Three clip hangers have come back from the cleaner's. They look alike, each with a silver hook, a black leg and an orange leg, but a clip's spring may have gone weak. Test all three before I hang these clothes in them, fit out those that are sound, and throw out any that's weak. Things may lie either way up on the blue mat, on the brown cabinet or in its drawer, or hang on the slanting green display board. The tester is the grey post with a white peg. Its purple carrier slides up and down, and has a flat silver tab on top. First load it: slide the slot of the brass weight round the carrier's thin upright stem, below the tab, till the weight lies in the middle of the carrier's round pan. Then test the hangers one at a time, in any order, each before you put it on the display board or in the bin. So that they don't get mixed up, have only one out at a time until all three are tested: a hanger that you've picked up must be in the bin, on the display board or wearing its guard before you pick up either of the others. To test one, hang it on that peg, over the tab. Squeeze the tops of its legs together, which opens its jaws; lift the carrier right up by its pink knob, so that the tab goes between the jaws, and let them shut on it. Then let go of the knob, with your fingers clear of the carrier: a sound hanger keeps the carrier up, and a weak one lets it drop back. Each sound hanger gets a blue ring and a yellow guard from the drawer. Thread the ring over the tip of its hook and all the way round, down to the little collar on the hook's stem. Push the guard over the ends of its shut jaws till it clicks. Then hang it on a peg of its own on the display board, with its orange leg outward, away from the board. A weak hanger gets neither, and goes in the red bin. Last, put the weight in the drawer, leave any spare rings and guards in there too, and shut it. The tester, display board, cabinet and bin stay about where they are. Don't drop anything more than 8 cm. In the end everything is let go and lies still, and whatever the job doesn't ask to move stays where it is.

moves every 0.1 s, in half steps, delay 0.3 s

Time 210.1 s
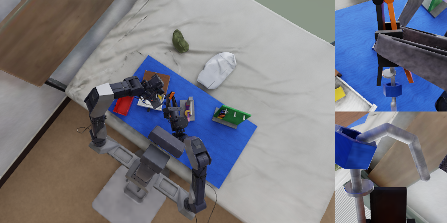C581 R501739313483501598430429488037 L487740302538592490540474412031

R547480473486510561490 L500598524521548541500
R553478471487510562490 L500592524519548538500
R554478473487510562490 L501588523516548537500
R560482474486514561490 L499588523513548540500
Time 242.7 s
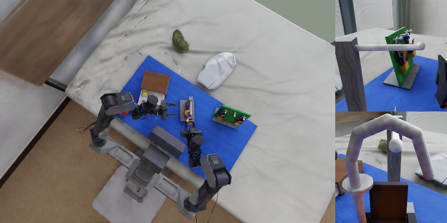C581 R531763276497550587600500503037 L512755292593537502503500400049

R509506499
R509508499
R509508499
R509508499
R509506499
R509506499
R510512522
R512516545
R513514557
R510512554
R508510550
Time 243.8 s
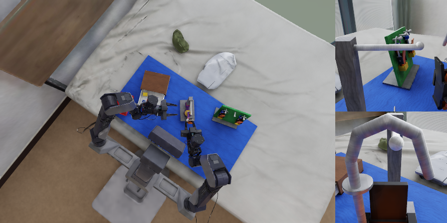C581 R531763278497550586600500503037 L512755292593537502502499400049

R508510550
R508514540
R509518530
R510526515
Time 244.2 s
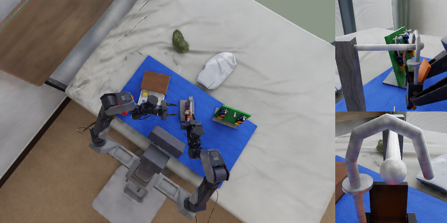C581 R532764287497550586600500503037 L512755292593537502502499400049

R511528505500502500490
R510522500
R509516499
R508512497
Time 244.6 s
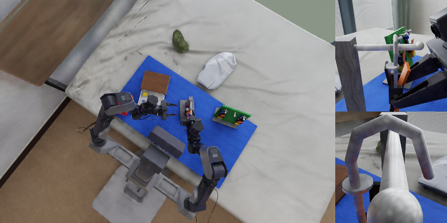C581 R531765294497550586600501503037 L512755292593537502502499400049

R508508497
R509508496
R509510496
R509510499
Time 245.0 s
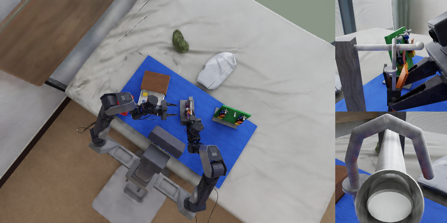C581 R532766294497549587600501503037 L512755292593537502502499400049

R509508499
R509508499
R509510496
R509510496
R509508499
R509508499
R509508499499502498520
R511510498499502498520
R508508497497502499517
R508512497
R508510497
R508508497
R508508497
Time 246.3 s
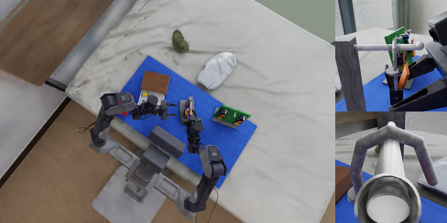C581 R532766294497549587600501503055 L512755292593537502502499400049

R508508497
R508508497
R508494483
R506480467502500499500
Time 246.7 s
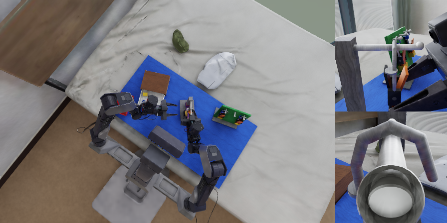C581 R532766294497549587600501503055 L512755292593537502502499400049

R504480442500500500500
R504476432498500501500
R501524424487500499500
R501562424480500499500
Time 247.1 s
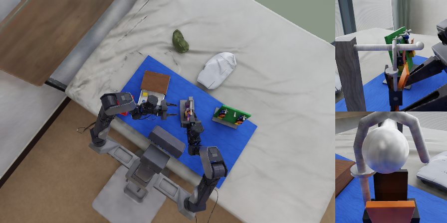C581 R532767289498551586600500502055 L512755292593537502502499400049

R496574435480500499500
R496572445480500499500
R501542470490500500500
R501518487
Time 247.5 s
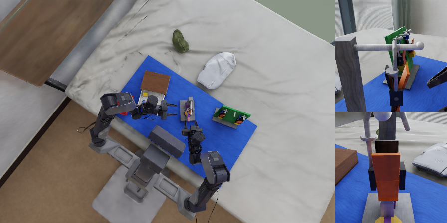C581 R533770276498556583600500502055 L512755292593537502502499400049

R502506496
R501504497
R501504497
R501504497
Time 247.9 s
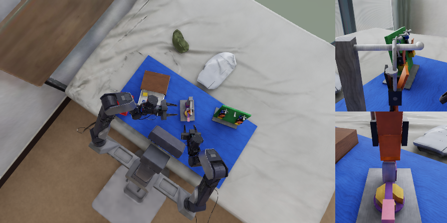C581 R533777271499561579600500502055 L512755292593537502502499400049

R501504497
R501504497
R501504497
R501504497
R501504497
R501504497
R501504497
R498518518498500501481 L532498500
R496530539498500501481 L560498500
R496534544498500501489 L581496498
R498534536 L583502497
R499532530 L567508498
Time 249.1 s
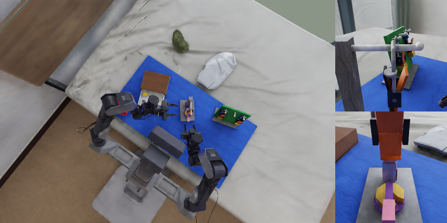C581 R533778273498561579600500502043 L515755292593538502502499400049

R499530530 L550514499
R500522517 L540518499
R502512506 L539518500
R501506502 L523512499
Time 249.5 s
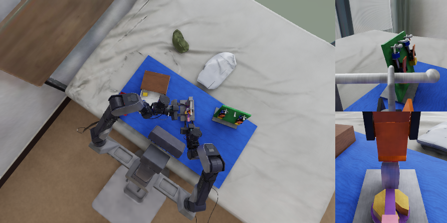C581 R532783280498562579600500502037 L529755292593537501501500400049

L509508499
L503502501
hold
hold
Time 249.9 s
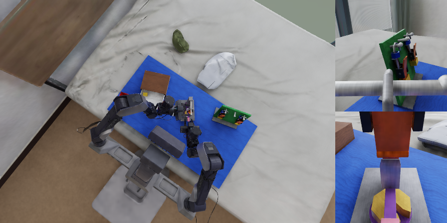C581 R532785282498562579600500502037 L535757291593537501501500400049

hold
hold
hold
hold
hold
